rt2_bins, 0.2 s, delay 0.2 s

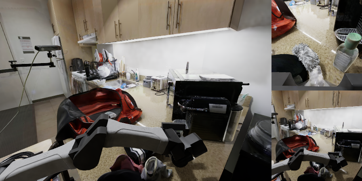R 562 -203 15, 64 66 -39, 70 -71 -4, 32. Camera 161 -434 471, 63 70 -33, 74 -67 -3

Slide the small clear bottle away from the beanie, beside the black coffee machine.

0 132 115 133 126 131 108 165
